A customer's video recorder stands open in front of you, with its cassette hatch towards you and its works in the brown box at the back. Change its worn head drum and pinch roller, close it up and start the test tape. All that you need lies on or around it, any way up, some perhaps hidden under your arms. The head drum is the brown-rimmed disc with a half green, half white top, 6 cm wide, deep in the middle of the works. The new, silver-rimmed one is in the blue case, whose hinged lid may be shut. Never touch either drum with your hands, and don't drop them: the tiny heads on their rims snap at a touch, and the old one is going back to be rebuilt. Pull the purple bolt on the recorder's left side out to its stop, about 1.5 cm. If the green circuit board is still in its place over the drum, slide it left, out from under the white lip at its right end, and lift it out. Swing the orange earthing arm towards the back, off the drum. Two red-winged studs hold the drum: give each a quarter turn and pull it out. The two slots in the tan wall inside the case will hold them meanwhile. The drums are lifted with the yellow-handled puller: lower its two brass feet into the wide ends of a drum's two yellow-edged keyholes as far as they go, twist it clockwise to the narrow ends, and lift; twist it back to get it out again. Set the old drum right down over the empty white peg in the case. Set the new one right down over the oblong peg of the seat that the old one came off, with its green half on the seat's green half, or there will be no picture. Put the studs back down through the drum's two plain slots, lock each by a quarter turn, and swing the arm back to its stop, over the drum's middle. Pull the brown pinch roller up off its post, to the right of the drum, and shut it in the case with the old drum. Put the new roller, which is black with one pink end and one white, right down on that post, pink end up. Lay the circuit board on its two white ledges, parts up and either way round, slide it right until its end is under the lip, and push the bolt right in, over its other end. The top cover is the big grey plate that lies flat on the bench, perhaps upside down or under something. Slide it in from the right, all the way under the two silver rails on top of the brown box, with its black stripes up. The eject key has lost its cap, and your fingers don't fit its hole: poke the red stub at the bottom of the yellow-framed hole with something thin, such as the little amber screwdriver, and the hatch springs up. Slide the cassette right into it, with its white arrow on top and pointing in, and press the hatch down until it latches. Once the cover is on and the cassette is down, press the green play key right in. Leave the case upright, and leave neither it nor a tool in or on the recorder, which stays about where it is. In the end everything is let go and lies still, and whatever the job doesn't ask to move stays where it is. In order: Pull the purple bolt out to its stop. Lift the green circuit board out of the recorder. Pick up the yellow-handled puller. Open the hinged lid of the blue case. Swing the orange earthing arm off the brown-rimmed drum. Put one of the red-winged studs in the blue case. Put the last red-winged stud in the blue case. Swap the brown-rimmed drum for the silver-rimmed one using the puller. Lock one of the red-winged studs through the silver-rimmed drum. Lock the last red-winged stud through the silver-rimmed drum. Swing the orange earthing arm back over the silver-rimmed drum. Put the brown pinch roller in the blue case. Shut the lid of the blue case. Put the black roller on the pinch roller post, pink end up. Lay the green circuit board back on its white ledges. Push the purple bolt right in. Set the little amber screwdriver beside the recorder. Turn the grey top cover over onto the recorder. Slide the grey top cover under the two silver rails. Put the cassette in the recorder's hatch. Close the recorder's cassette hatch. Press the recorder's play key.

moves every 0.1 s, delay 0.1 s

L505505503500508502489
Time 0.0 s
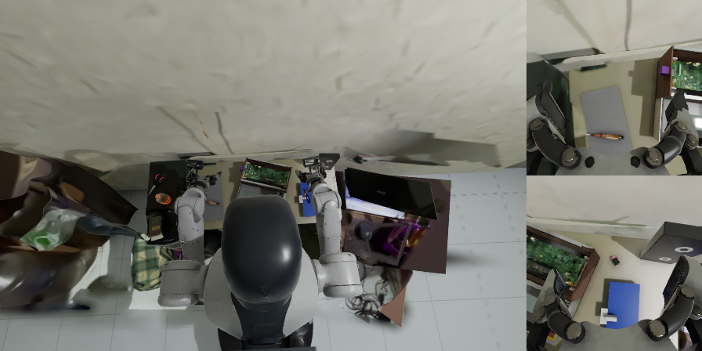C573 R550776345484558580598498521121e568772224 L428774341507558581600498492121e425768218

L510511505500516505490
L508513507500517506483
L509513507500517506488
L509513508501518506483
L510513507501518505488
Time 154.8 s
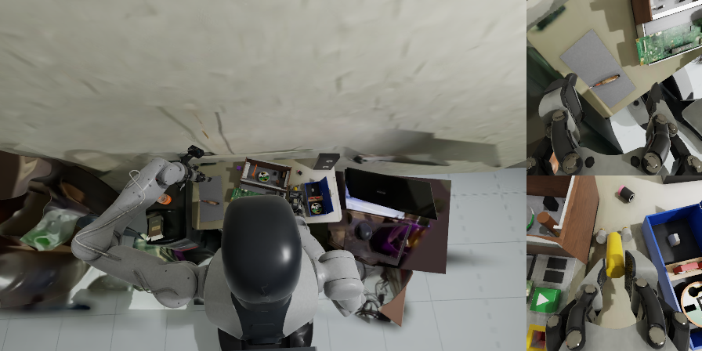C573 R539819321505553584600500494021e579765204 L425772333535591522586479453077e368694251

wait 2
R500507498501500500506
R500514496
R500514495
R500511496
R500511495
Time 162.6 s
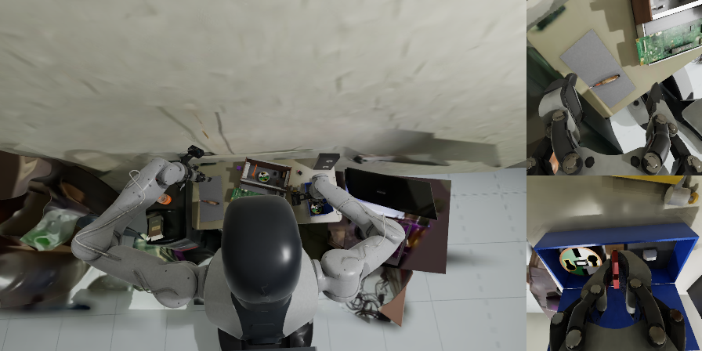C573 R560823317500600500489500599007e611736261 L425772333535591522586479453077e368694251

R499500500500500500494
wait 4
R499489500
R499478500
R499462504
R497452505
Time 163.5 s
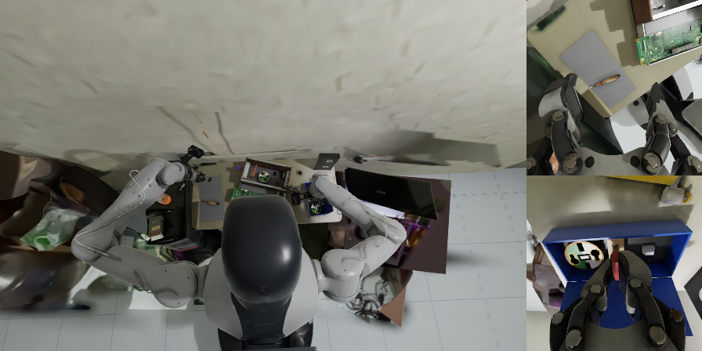C573 R559817316500600499488501599007e611734262 L425772333535591522586479453077e368694251

R487448512e503475516
R479449517502499500494e496476525
R474467521502498500494
R469485521
R467495517500499500494
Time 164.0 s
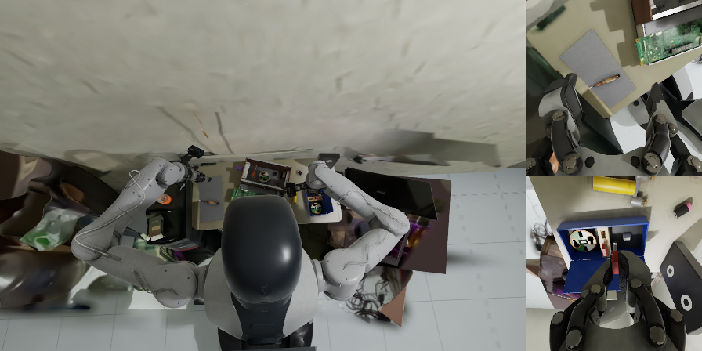C573 R550796323500600500488500599007e609726271 L425772333535591522586479453077e368694251

R477496512e485490522
R477498512e485487522
R476499517501499499494
R467499518
R477499512
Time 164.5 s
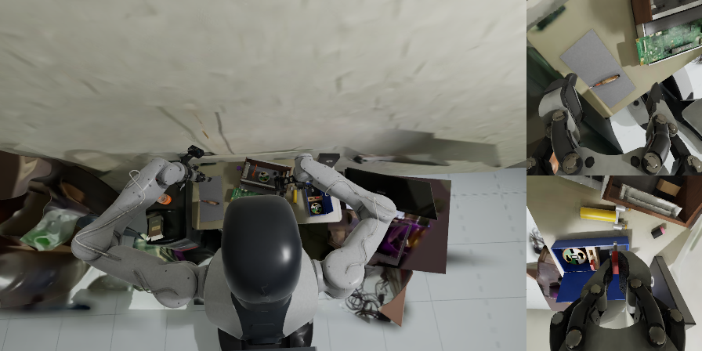C573 R537796330500600500487500599007e599724282 L425772333535591522586479453077e368694251

R477499512500499500494e480488519
R473500515e474484523
R469498519500498499494
R478499513
R477500512
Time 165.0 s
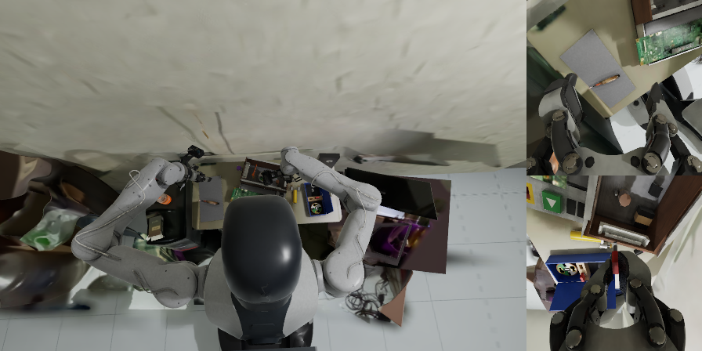C573 R523795337500600500485500599007e586721292 L425772333535591522586479453077e368694251

R473501515e470487516
R467500516e464483517
R479499514
R481509511501499499494
R479519512
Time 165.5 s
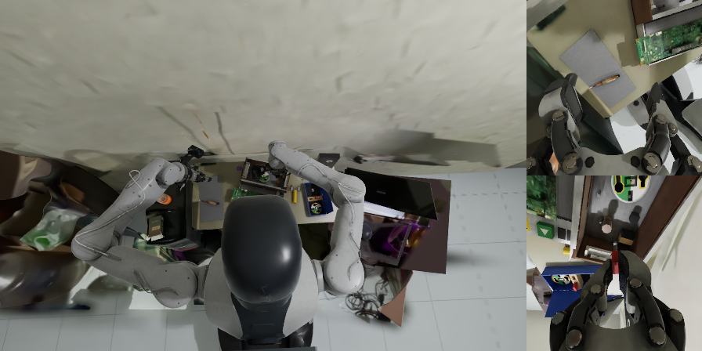C573 R511796344500600500485500599007e573717298 L425772333535591522586479453077e368694251

R476523510e465500506
R484516506e475495505
R493514505500498499494
R496517504
R497519501
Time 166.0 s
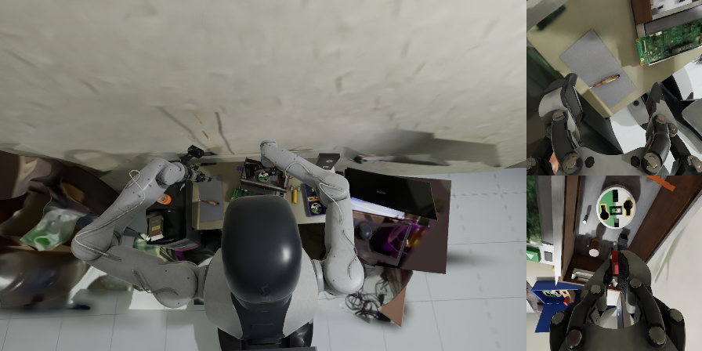C573 R503805349500600500483500599007e561718300 L425772333535591522586479453077e368694251

R497516500
R497513500
R498510499
R499509499
R499508500
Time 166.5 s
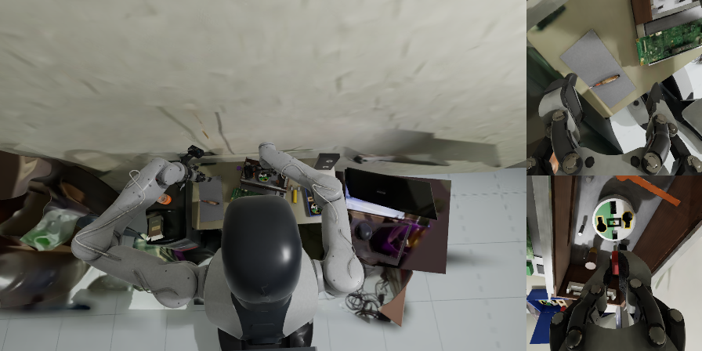C573 R501811349500600500483500599007e556722299 L425772333535591522586479453077e368694251

R500508500
R499507500e494498500
R500507500e495497501
R501503501
hold
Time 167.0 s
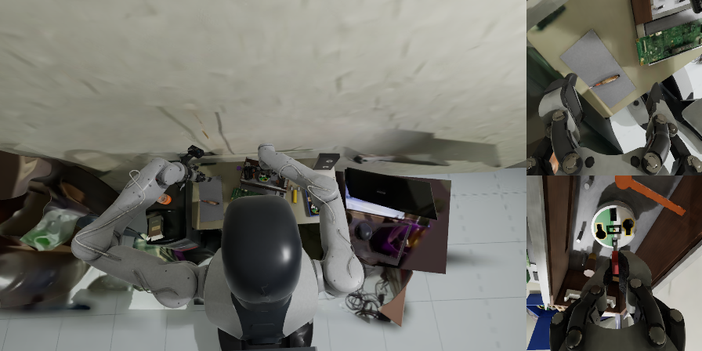C573 R501814349500600500483500599007e554722299 L425772333535591522586479453077e368694251

hold
hold
R501503500500501500508
R502506500
R502508500
R501508499
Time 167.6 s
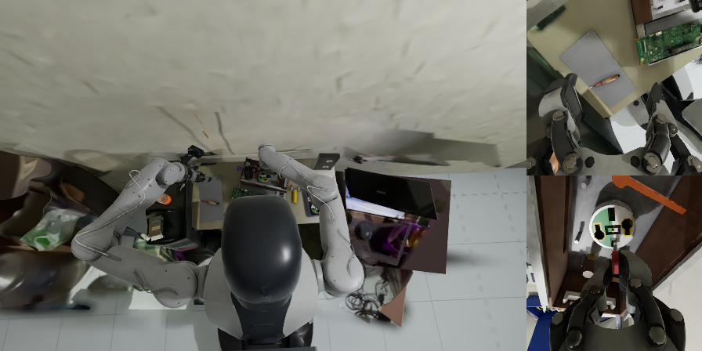C573 R501816350500600500484500599007e553723299 L425772333535591522586479453077e368694251

R501510499
R501511499
R501508499
R500507499
R500507499
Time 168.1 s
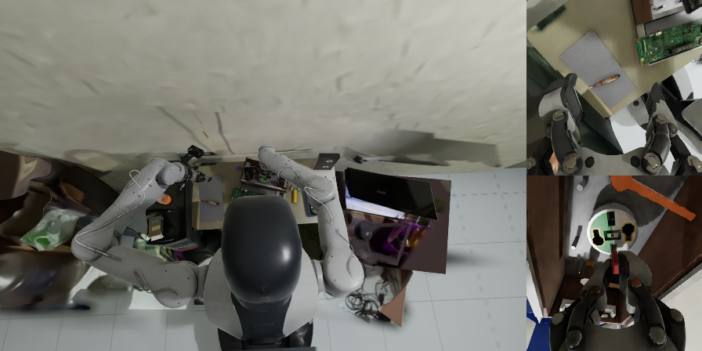C573 R501819350500600500484500599007e551725298 L425772333535591522586479453077e368694251

R501508499
R501507499
R501508499e495499500
R501507499e495498500
R501502500
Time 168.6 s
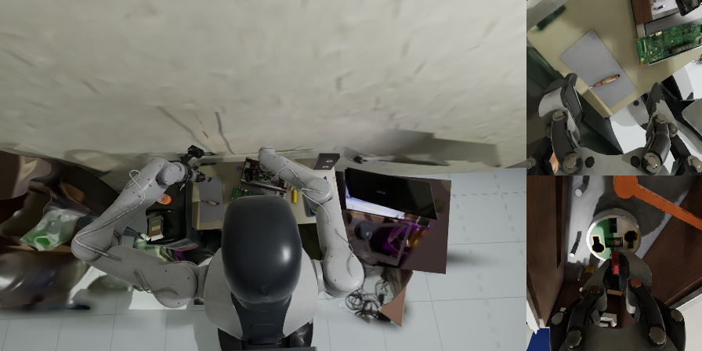C573 R501823349500600500484500599007e550726297 L425772333535591522586479453077e368694251

hold
hold
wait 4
R501500500500508499505
R501500500500516499500
R499500499500519500500
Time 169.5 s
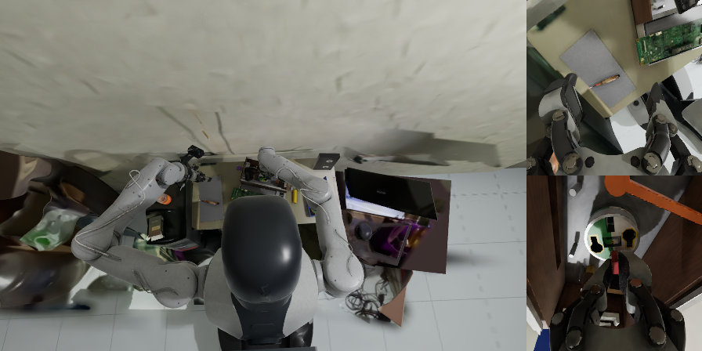C573 R501823350501600500492500600007e549725297 L425772333535591522586479453077e368694251

R499500499500519501500
R499500499500518501500
R500500499499519501500
R499500499499519501500
R500500500500519500500
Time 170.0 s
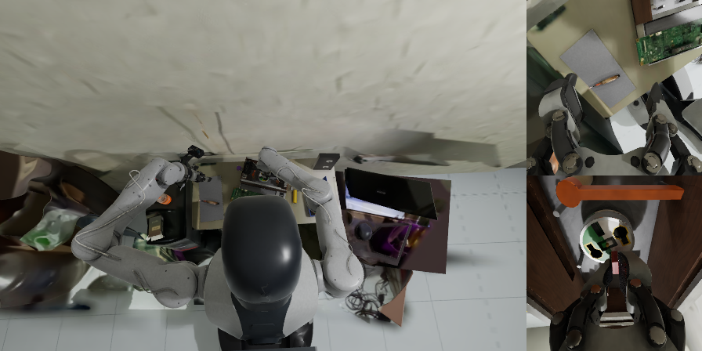C573 R501823349501600500527500596007e549727297 L425772333535591522586479453077e368694251

R500500500500519500500
R499500499500519501500
R499500499500519501500
R500500499499518501500
R499500499499518500500
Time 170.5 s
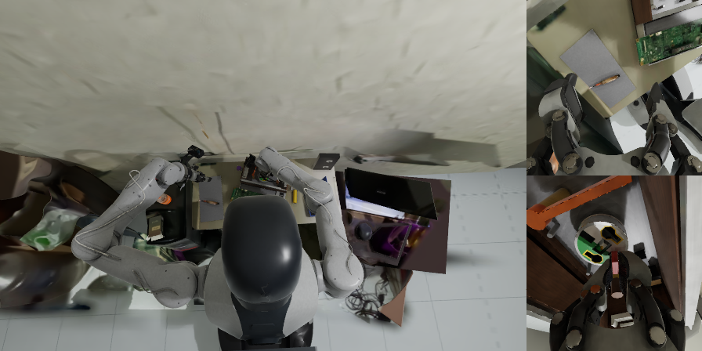C573 R501823349501600500559499580007e550729296 L425772333535591522586479453077e368694251

R500500500500519500500
R497500499500519501500
R498500499499519501500
R500500500499519501500
R499500500500518501500
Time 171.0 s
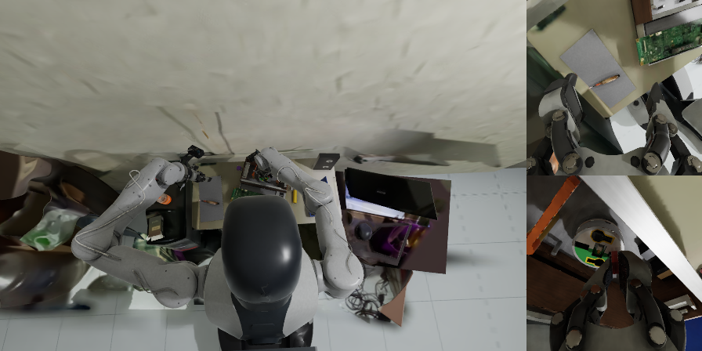C573 R502823349501600499584500554007e550730296 L425772333535591522586479453077e368694251

R498500499500518501500
R499500499500519500500
R499500500500519500500
R498500500500519501500
R497500500500510501514
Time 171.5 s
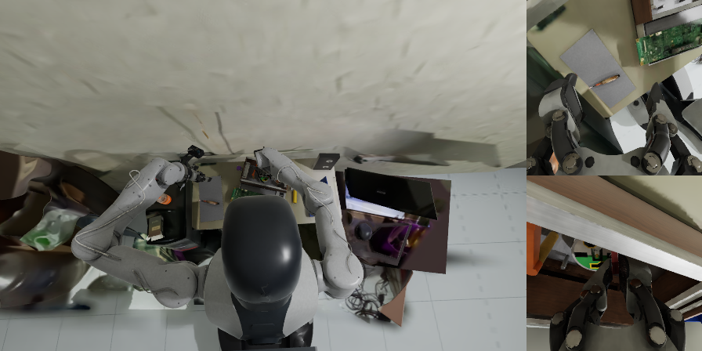C573 R502823349501600499598499522007e550731295 L425772333535591522586479453077e368694251

R498500500500502501511
R499500500500500501507
hold
hold
hold
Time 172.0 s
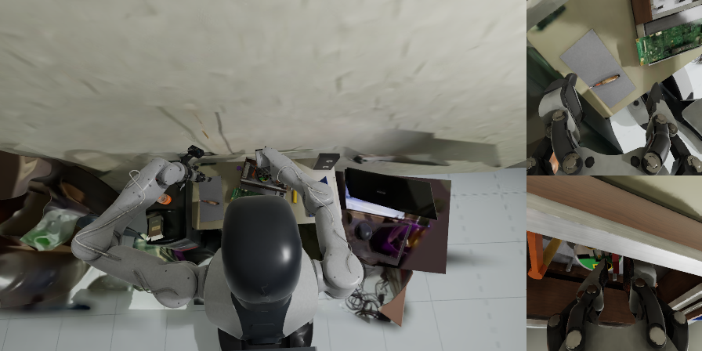C573 R501823349500600499599500516017e550732295 L425772333535591522586479453077e368694251

R500489501
R500478500
R500482502
R500493503
hold
hold
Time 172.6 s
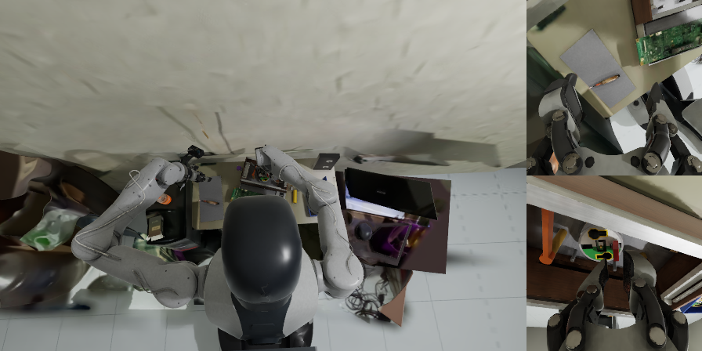C573 R501818349500600499599500516017e554729296 L425772333535591522586479453077e368694251

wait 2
R509480496500497500500
R518462491500494500500
R529470492501489500500
R534486491501484500500
R534497488500482499500
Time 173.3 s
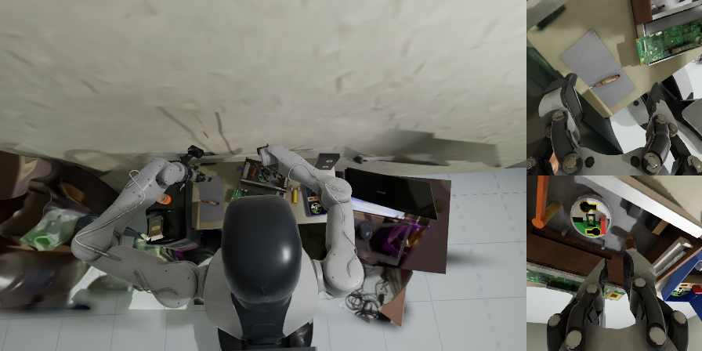C573 R508807345499600499596501529017e566724297 L425772333535591522586479453077e368694251

R532499488501482499500
R530500488501482499500
R530500488500482500500e529486494
R530500489500482500500e528484493
R532500490501482499500
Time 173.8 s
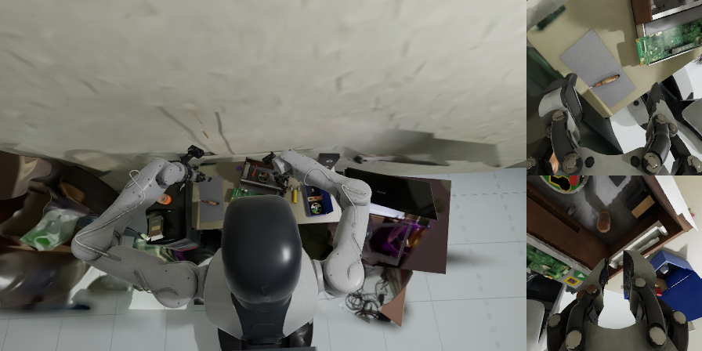C573 R522807338500600499580501560017e582720294 L425772333535591522586479453077e368694251

R530500489501482499500
R529500488500483500500
R529499488500483500500
R530500488501482500500
R529500488501482500500
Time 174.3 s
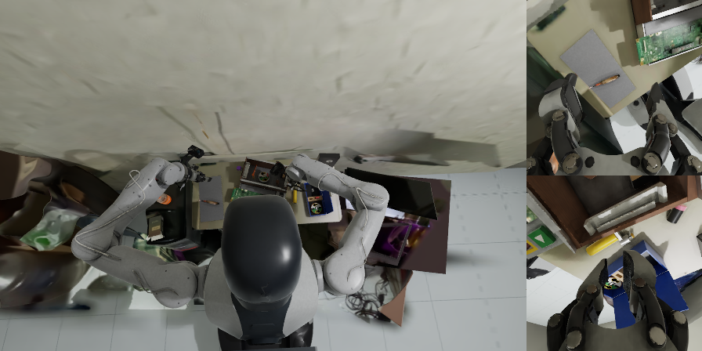C573 R536807332500600499554501584017e594715289 L425772333535591522586479453077e368694251

R530500488500483500500
R529499488500483500500
R529500488500483500500
R529500487500482500500
R529500487500482500500
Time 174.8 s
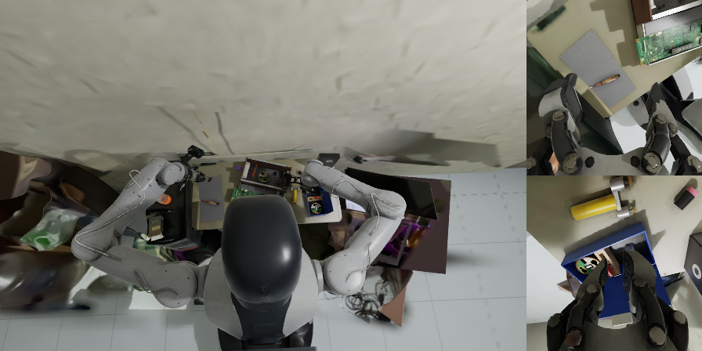C573 R550807326500600499522501597017e605712281 L425772333535591522586479453077e368694251

R529501487500483500500
R528502488501484500500
R518501492500491500500
R513506493500496500500
R511510495500496500500
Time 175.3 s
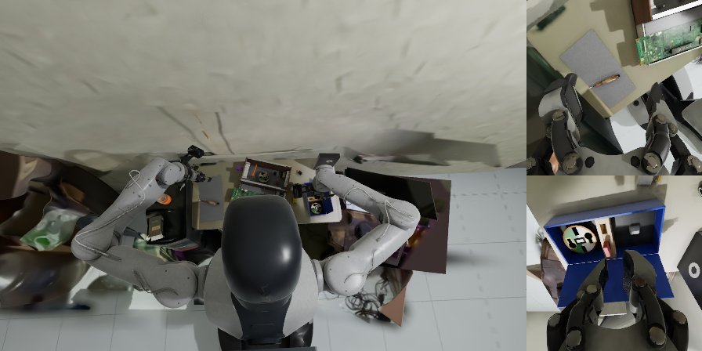C573 R562808321500600500496500600017e613710272 L425772333535591522586479453077e368694251

R511513493499496500500
R509511495500497500500
R508508495500498500500
R507507495499498500500
R506506496
